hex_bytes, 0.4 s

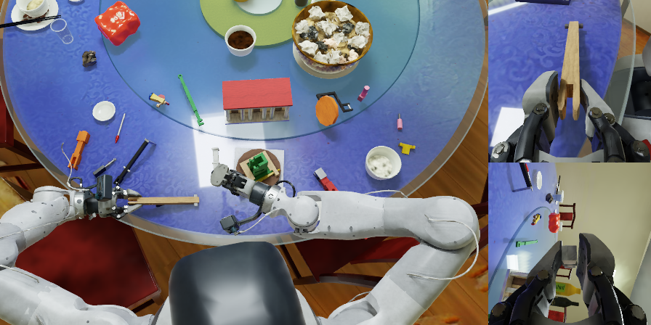R -83 939 328, -89 9 44, -13 -99 -5, 15. L -315 1090 297, 96 26 13, 13 0 -99, 20. Camera 1139, -1 93 36, 100 1 0

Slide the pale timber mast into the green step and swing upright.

800800800800800800FFF808801800800800800BC1
